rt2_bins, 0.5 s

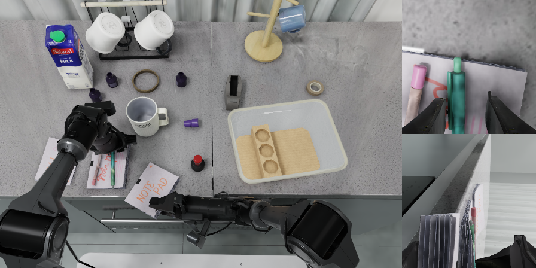R 185 114 30, 7 98 -18, 0 18 98, 61. L 346 251 29, 14 1 -99, 14 -99 1, 27. Camera -3 8 849, 44 0 -90, 1 -100 1

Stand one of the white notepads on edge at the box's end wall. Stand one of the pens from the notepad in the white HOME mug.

0 127 137 128 129 128 130 207 126 128 123 128 131 128 255
